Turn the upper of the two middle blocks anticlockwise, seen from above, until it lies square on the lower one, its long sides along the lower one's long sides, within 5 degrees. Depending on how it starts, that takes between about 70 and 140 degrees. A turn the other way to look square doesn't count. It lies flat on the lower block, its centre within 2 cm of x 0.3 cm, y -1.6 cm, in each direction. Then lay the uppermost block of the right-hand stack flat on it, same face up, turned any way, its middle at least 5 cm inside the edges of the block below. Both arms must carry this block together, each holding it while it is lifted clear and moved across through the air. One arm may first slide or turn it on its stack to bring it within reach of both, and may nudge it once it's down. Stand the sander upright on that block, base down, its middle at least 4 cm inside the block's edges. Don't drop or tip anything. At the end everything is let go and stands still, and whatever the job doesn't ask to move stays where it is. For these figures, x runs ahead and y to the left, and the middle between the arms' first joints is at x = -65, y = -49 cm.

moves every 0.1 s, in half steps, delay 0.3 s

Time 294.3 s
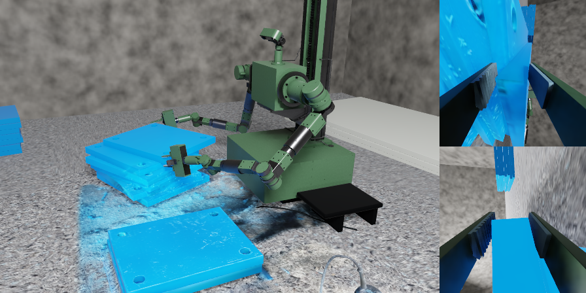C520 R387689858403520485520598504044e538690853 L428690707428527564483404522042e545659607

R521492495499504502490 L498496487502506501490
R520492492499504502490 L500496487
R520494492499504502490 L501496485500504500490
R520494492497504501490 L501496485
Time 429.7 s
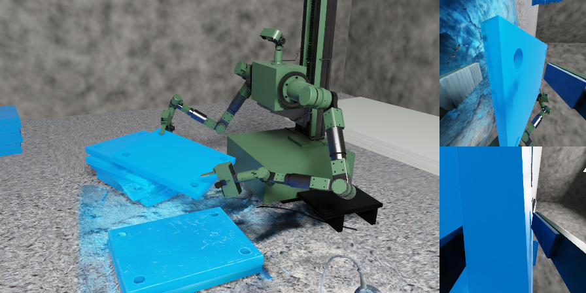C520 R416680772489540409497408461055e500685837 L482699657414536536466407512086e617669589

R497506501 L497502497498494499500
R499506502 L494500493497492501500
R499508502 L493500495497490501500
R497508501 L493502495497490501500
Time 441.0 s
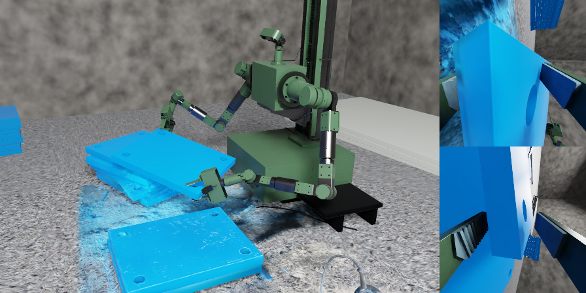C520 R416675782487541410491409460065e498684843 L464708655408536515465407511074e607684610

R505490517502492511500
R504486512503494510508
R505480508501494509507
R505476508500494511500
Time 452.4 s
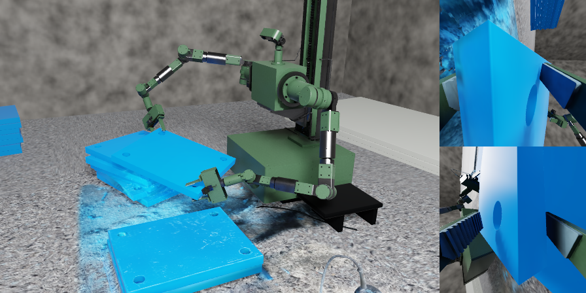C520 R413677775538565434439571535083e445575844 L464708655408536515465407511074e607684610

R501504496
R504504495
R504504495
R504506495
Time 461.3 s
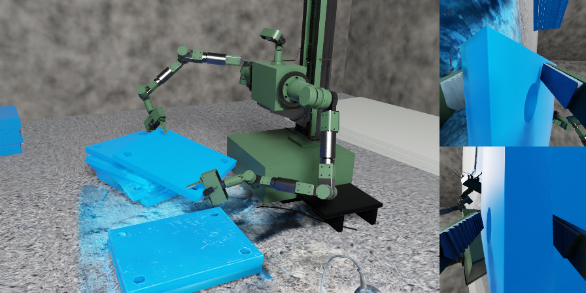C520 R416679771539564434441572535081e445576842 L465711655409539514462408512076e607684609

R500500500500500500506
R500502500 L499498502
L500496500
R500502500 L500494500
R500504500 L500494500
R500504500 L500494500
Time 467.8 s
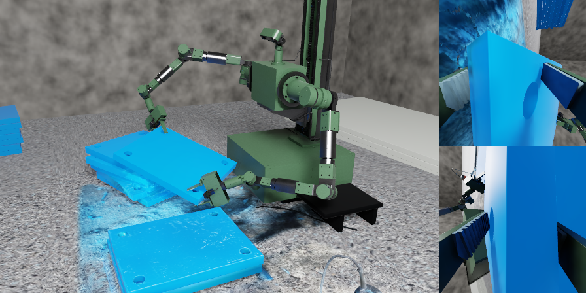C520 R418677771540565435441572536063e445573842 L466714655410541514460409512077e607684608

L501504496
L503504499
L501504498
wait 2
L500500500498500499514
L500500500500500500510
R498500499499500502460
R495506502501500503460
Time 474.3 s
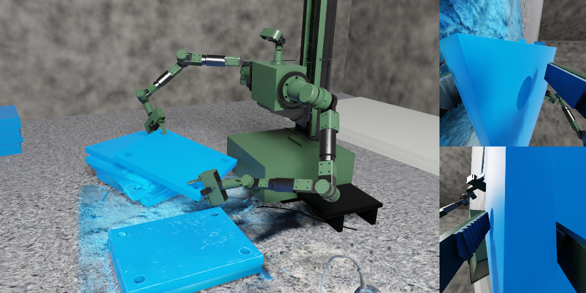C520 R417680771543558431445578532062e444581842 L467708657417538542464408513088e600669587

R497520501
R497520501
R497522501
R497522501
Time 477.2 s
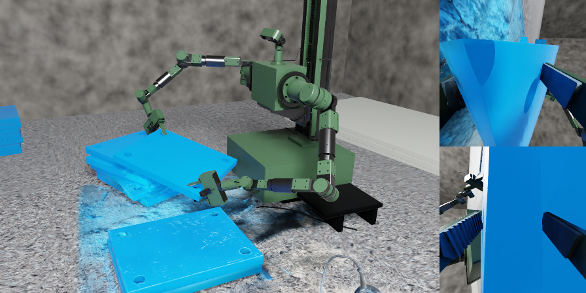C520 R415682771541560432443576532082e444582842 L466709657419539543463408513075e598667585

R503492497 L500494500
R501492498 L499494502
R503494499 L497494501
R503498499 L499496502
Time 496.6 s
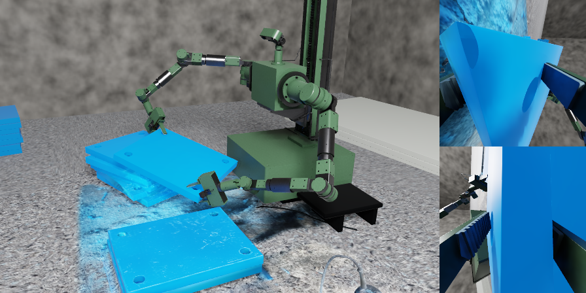C520 R417679771543558431447578533059e444581842 L466711657420541543460409513078e596666584

R500498500 L500490500498500499490
R500498500500500500519 L500490500
R500500500500500500518 L498490499499500497490
R503498497500502500508 L499492502
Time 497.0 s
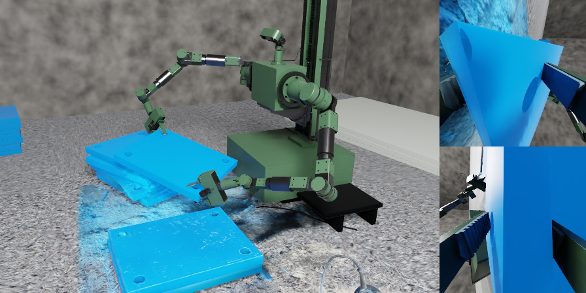C520 R417680771542560432446577534061e444580842 L467710657420543542459410514079e595664583

R501494496 L497492501
R501494498 L497496501
R503494499498502499500
R501496498
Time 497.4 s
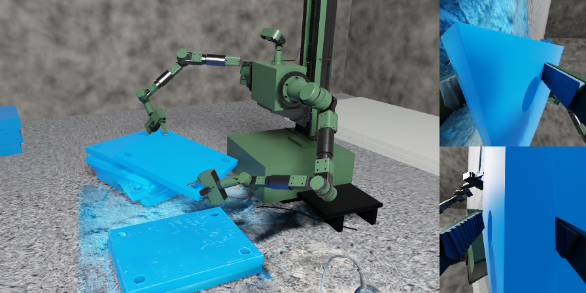C520 R418681770542560432444576533078e444580842 L467709657421544542458411515079e594663582

R501496498 L499496502
hold
hold
hold
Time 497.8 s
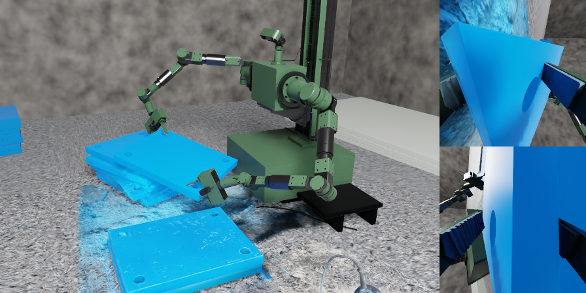C520 R418680771541560432443576532078e444579843 L467709657421544542458411515079e594663582

hold
hold
hold
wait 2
L497496501
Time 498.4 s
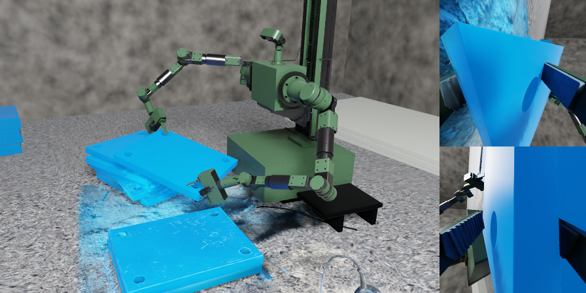C520 R417680770541560432444576533078e444579843 L467709657421544542458411515079e594663582

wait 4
R500502500500500500491
R500500500500500500491
R500500500500500500483
R500500500500500500483
R502500501500498500483
R502500501500498500491
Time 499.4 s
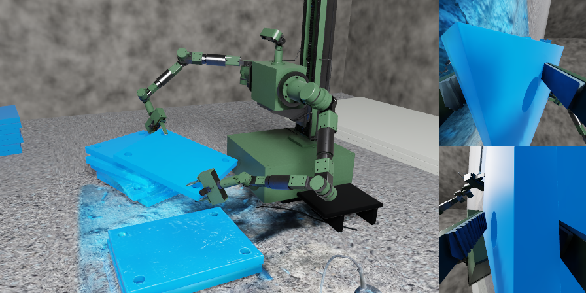C520 R417681771541561432444576533064e444579843 L467709657421545542458411515079e594663582

R500500500500500500491
R500498500500500500491 L499496502
R498498499 L499494502
R499498497 L499492504
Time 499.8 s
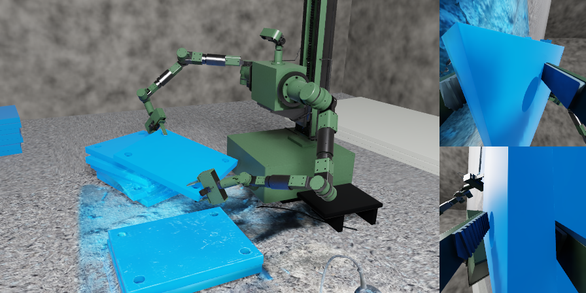C520 R417680771541560432444576534063e444579843 L467709657421545542458411515079e594663582

R499496497 L499492504
R497494497500498500490 L501492504
R497494497 L501490504
R498494495 L501490504502498501490
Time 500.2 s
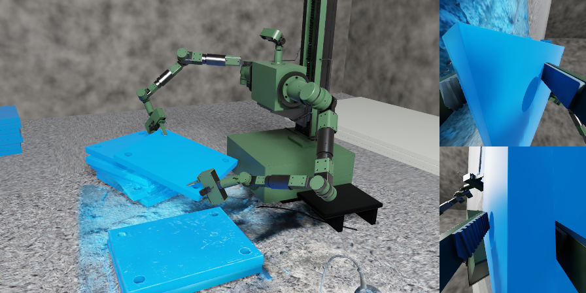C520 R417680771541560432444576534063e444579842 L467709657421545542457411516079e594663582

R496492494 L500488506
R497494497 L500490506
R499494497 L499490504
R499494497 L497490503
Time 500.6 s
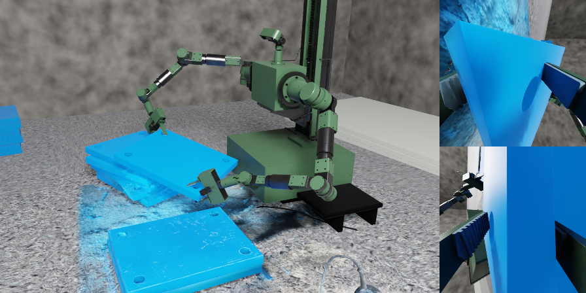C520 R417680771542561433445576534063e444579842 L467709657421546540457411516079e594663582

R501496498 L495490502
R501496498 L492490504502502501490
R503494499497502503490 L490488503
R504494501 L489488500502504501490
R504496499497504501490 L487488500504506501490
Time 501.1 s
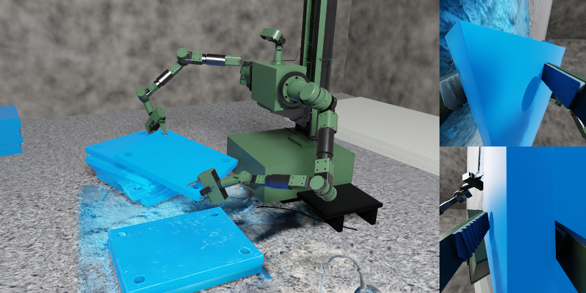C520 R418680771542561433445576535063e444579842 L467709657421546540456411516079e593662581

R504496499 L485486499503504503490
R504496501497504501490 L485486499501504503490
R500500500500500500490 L500500500500500500490
R500500500500500500490 L500500500
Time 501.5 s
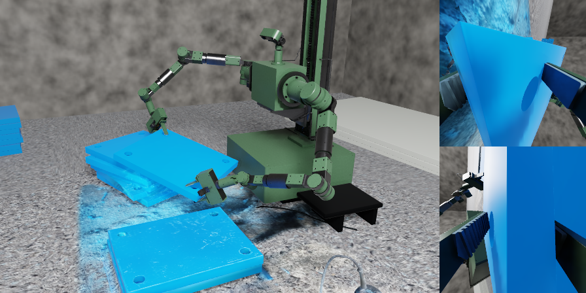C520 R419681771541561432446576535063e445578844 L465709656422546543457411517079e591660580

R495494492 L508498507
R489494494 L508496507
R495498496 L502496505
R496498499 L501494504
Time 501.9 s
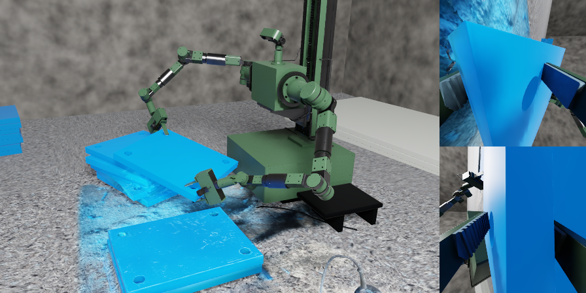C520 R419681771540560431446576536062e445578845 L465709655422546542457411518079e590660579

R496498499 L501494504
R497496497 L501496504
R497498497 L500494506
R496498499 L501496504
L499496502
L499496502
L499496502
L501496504
R500500500500500500517
R500500500500500500517
R502502501501500498507
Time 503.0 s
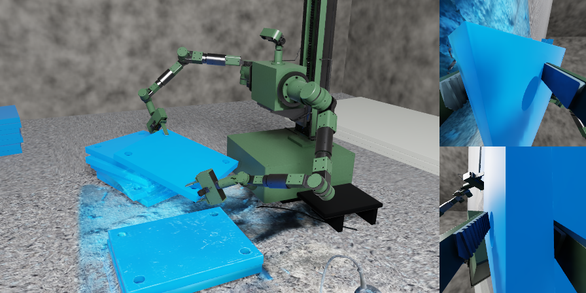C520 R419680771541560431446576535062e445578844 L465709656422546542457411518079e591660579

R502502501
hold
hold
R504502506502500501500
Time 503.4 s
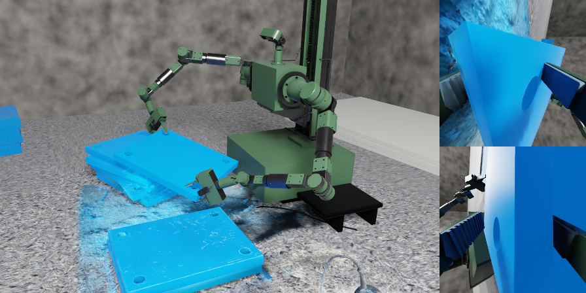C520 R418679770540560430445576534079e445578844 L465709656422546542457411518079e591660579

R507502509504498501500
R506502507
R503500503
R504500506502498501500
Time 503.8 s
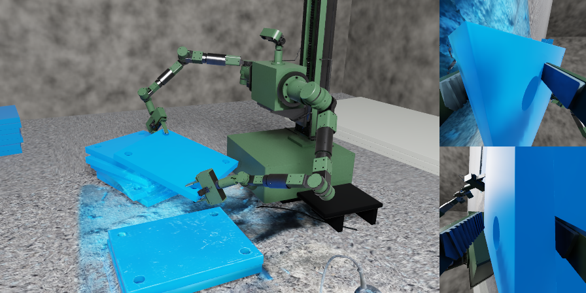C520 R419679770540560431445576534079e445577844 L465709656422546542457411518079e591660579

R506500507
R506500507503498499500
R506500507
R504502506502498501500
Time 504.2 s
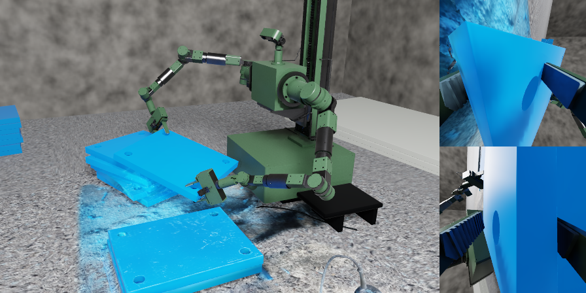C520 R420679772541562433444575535079e445576844 L465709656422546542457411518079e591660579

R504500506
R506500507504498501500
R506500507
R502500505502498501500
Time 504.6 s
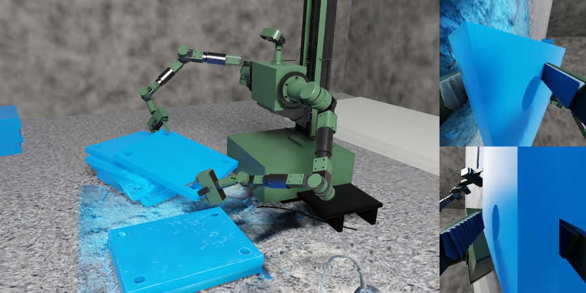C520 R421680773542562434444575535079e445575844 L465709656422546542457411518079e591660579

R502500505
R506502507503498499500
R505500504
R501500503500498500491
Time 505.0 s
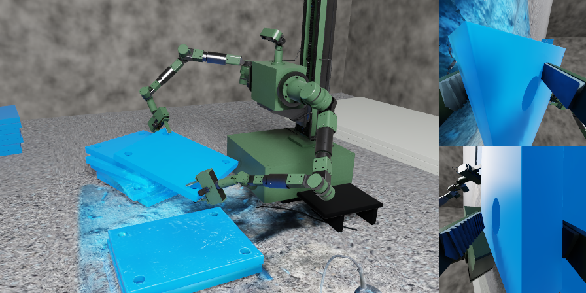C520 R422680774542564436443574536079e446574845 L465709656422546542457411518079e591660579

R500500500500500500491
R500500500500500500483
R500500500500500500483
R501498498501500498483
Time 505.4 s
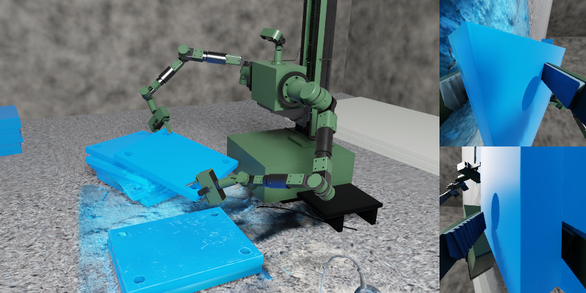C520 R422680775543564436443573536072e446574845 L465709656422546542457411518079e591660579

R500498500500500500491
R500500500500500500491
R500500500500500500491
hold
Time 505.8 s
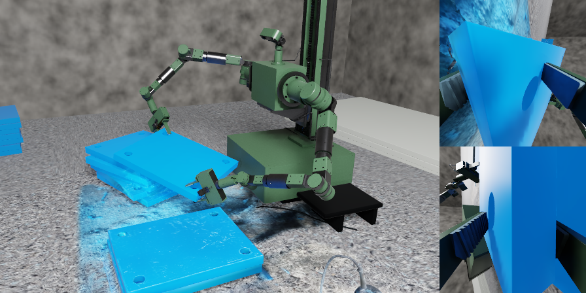C520 R422681776542565437442573537066e446574845 L465709656422546542457411518079e591660579

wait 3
R500498500 L499496502
R499498497 L497494501
R499496497 L497494501
R499496496 L497492503
R499494497 L497490503
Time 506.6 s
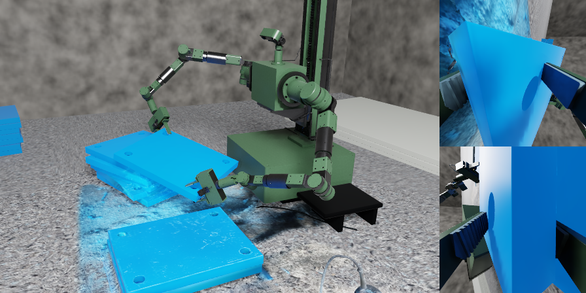C520 R422681776542565437443573537066e446574845 L465709656422546542457412518079e591660579

R499494496 L499490504
R498494495 L499490504
R498494495 L497492503502502501490
R499496496 L497494503
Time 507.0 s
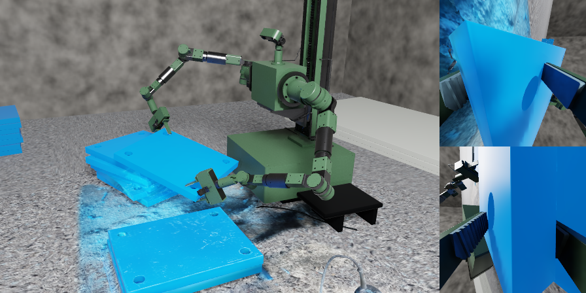C520 R423681776543565438443573538066e446574844 L465709656422547542457412519079e590659579

R501496496 L495492502
R501496496 L495492502
R501496496497502501490 L493492502499502502490
R503496497 L492490499499504502490
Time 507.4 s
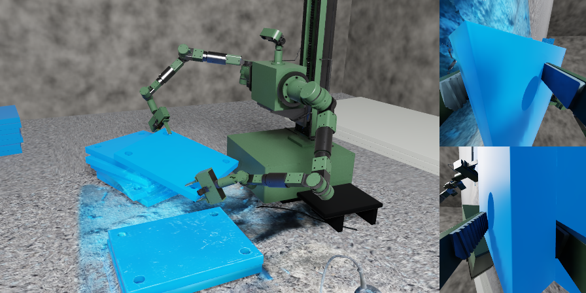C520 R423681776543566438444573538066e446573845 L465709656423547542456412519079e589659578

R503496497497502503490 L489490500
R505496498497504503490 L487490500501504503490
R505496498 L487490500502506501490
R505496498496502501490 L487488500
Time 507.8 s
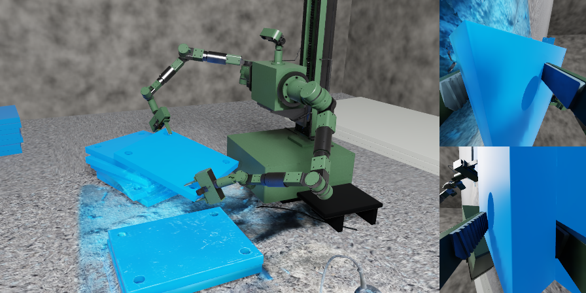C520 R424681777542565437444573539066e446573846 L463709655423548543457412520079e587657577

R505496498496504501490 L485488499499504502490
R505496498 L485488499501504503490
R505496498497504501490 L485488499501506503490
R508496496 L487488500
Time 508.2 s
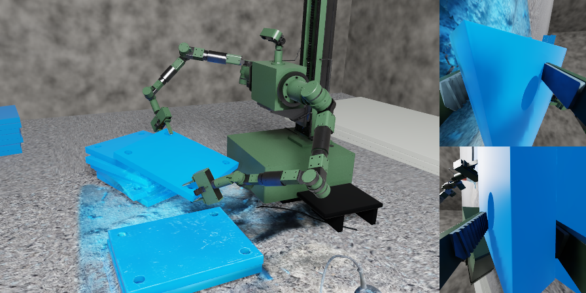C520 R425681777540565435445573540066e447572848 L462708654424548545457412522079e584654576

R506496496497504501490 L485486499499504502490
R505496498497504501490 L485488499499504502490
R505496498497504503490 L485488499502504501490
R505496498 L487488502502506501490
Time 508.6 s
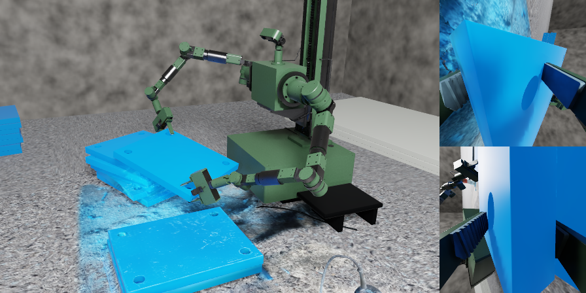C520 R427681777538565434446574541066e448571851 L459708653426548547458412524079e580650574

R501496496 L491488501
R501496496497502501490 L491488501
R503496497 L490490503501502503490
R503496497497502503490 L490490503
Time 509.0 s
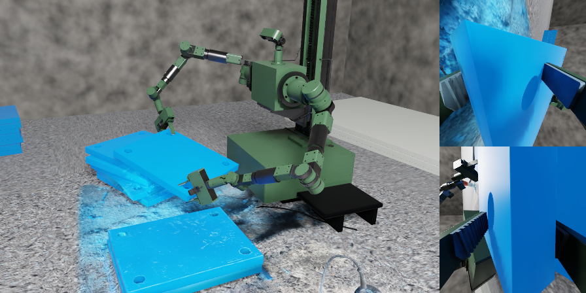C520 R428682778536564432447574542066e448570853 L457707653427548548459413526079e577647573

R503496497 L491488501502504501490
R503496497497502501490 L489488500
R502496494 L489488500
R504496495497502501490 L490488503501504503490
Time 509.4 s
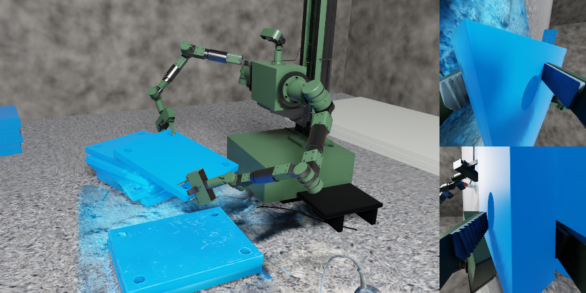C520 R429682778534564431448574543066e449569854 L456707652428549549460413527079e575645573

R503496497 L489488502
R501496496497502503490 L490488503
R503496497 L490488503502504501490
R503496497497502501490 L490490503
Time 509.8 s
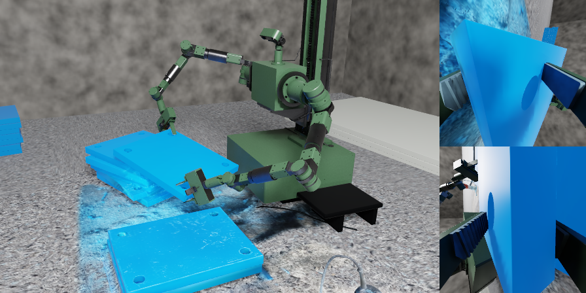C520 R430682778533564431449574544066e449569855 L454707652429549550460413528079e572642572

R501496496 L490488503
R501496496 L493490502
R501496496497502501490 L495490502
R499494496 L494490504504502501490
